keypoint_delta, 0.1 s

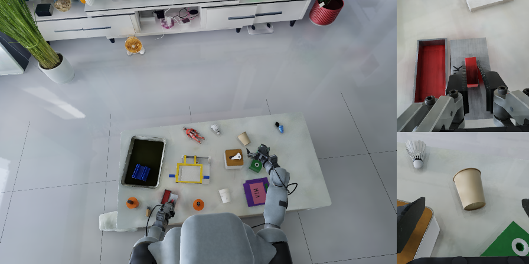R 348 1315 503, -23 58 78, 95 -3 31, 100. L -173 1413 169, 17 76 63, 97 0 -26, 12. Camera 1474, -1 91 42, 100 1 0

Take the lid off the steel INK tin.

L524507483490500501513501495
